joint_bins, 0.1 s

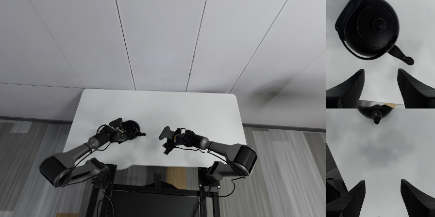R joints 55 78 -38 6 26 -13, 167 -51 140, 21 42 -88, 89 -46 -1, 54. L joints -34 66 -30 -2 36 -55, 191 172 138, 29 -22 -93, 33 -89 31, 52. Camera -158 -24 1092, 50 0 -87, 3 -100 2

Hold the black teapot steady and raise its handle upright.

130 138 121 127 123 130 141 133 123 134 126 122 121 128
